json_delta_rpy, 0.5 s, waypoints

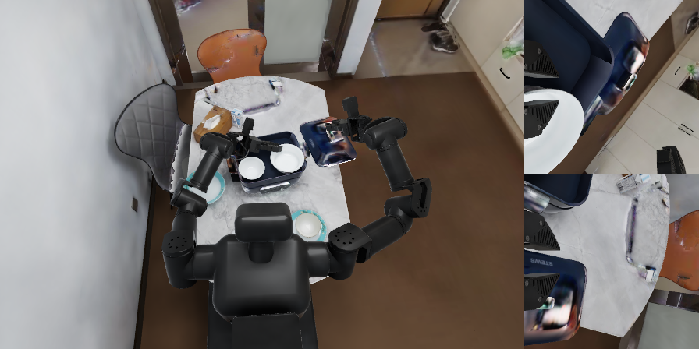R 629 -345 271, 65 29 -70, 42 -91 0, 27. L 590 -109 157, 17 -84 -51, -76 -44 47, 27. Camera -187 13 1293, 49 -3 -87, -4 -100 1

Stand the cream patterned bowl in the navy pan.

{"right": {"position": {"x": -0.1, "y": 0.2, "z": -0.1}}, "left": {"position": {"x": 9.0, "y": 7.7, "z": 51.8}, "rotation": {"roll": 0.8, "pitch": 0.0, "yaw": -2.0}}}
